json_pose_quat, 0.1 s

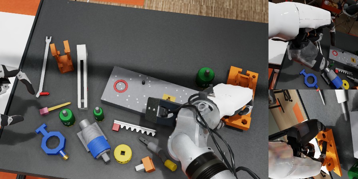R 375 -204 45, -9 -37 -92, 95 -30 2, 28, tips 11 81 183, 0 125 182, -11 82 116, -28 85 117, -46 87 119. L 279 189 216, -2 -76 -65, -95 22 -23, 41, tips 6 -72 186, -4 -132 182, -16 -84 118, -33 -83 117, -51 -87 118. Camera 93 -33 765, 40 6 -91, 14 -99 0
{"right": {"position": [0.375, -0.204, 0.045], "rotation": [0.124, 0.791, 0.579, -0.151], "gripper": 0.028, "thumb": [0.011, 0.081, 0.183], "index": [0.000, 0.125, 0.182], "middle": [-0.011, 0.082, 0.116], "ring": [-0.028, 0.085, 0.117], "little": [-0.046, 0.087, 0.119]}, "left": {"position": [0.279, 0.189, 0.216], "rotation": [0.252, 0.527, -0.740, 0.334], "gripper": 0.041, "thumb": [0.006, -0.072, 0.186], "index": [-0.004, -0.132, 0.182], "middle": [-0.016, -0.084, 0.118], "ring": [-0.033, -0.083, 0.117], "little": [-0.051, -0.087, 0.118]}}

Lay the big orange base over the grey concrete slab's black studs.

{"right": {"position": [0.378, -0.205, 0.049], "rotation": [0.131, 0.792, 0.578, -0.146], "gripper": 0.000}, "left": {"gripper": 0.039}}
